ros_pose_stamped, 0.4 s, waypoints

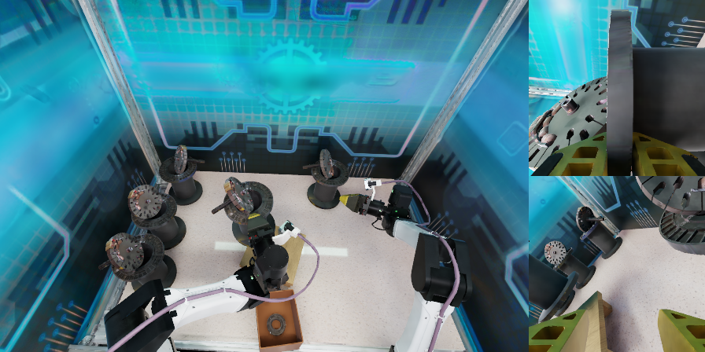R 509 -227 181, 42 90 -10, 65 -37 -66, 43. L 334 87 289, 92 38 1, 4 -7 -100, 13. Camera -59 43 895, 68 3 -73, 5 -100 1
right_pose: {position: {x: 0.5091, y: -0.2267, z: 0.1806}, orientation: {x: -0.726, y: -0.149, z: -0.399, w: 0.539}}
right_gripper: {position: 0.0428}
left_pose: {position: {x: 0.3339, y: 0.0869, z: 0.2893}, orientation: {x: -0.600, y: 0.367, z: -0.419, w: 0.573}}
left_gripper: {position: 0.0130}

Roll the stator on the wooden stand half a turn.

right_pose: {position: {x: 0.4400, y: -0.1512, z: 0.2415}, orientation: {x: -0.628, y: -0.453, z: -0.511, w: 0.373}}
right_gripper: {position: 0.0414}
left_pose: {position: {x: 0.2973, y: 0.0210, z: 0.2550}, orientation: {x: -0.523, y: 0.480, z: -0.464, w: 0.529}}
left_gripper: {position: 0.0000}
